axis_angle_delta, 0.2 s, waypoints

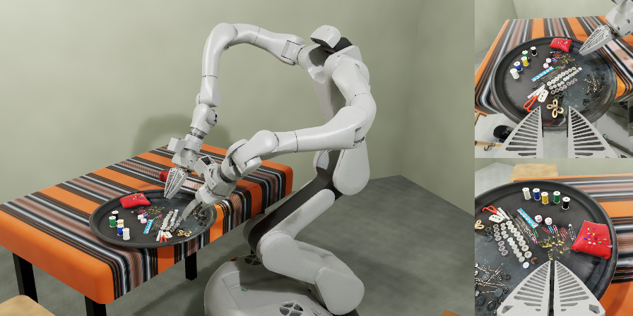R 612 -42 44, 53 27 -80, 45 -89 0, 4. L 603 250 101, 29 -60 -74, -90 -44 0, 47. Camera 985 1677 826, -33 -88 -34, -94 35 0

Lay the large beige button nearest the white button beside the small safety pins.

right position: 0.1 1.9 0.5; rotation: 0.01 0.03 -1.00 1.0; gripper: 1.4
left position: 0.0 0.0 0.0; gripper: 4.8
